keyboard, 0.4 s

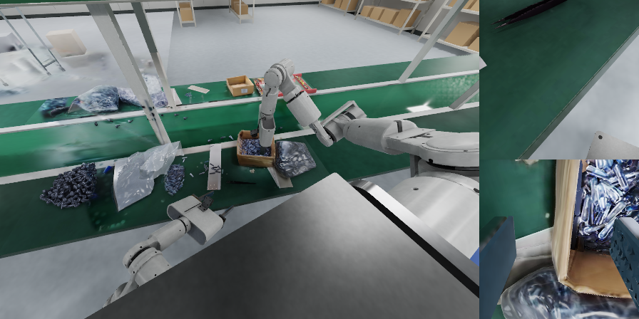R 100 550 512, -1 100 0, 1 0 100, 44. L -76 597 273, 48 57 66, 81 0 -59, 94. Base. Head -28 52. Camera 689, 0 78 63, 100 0 0

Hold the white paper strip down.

R> x1 B 19 5 0.8
